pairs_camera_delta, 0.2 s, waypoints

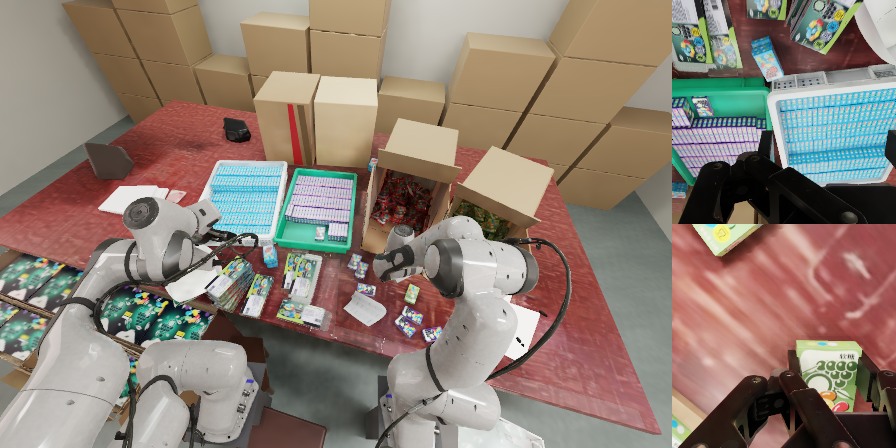R 232 241 1185, -3 64 77, -89 34 -31, 46. L -379 46 838, 0 20 98, -99 -12 3, 88. Camera 1078, 2 -64 -77

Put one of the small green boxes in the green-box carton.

R: position x=+3 y=-23 z=-34 rotation rx=+0.0 ry=-0.3 rz=-0.4 grip=-41 | L: grip=+1
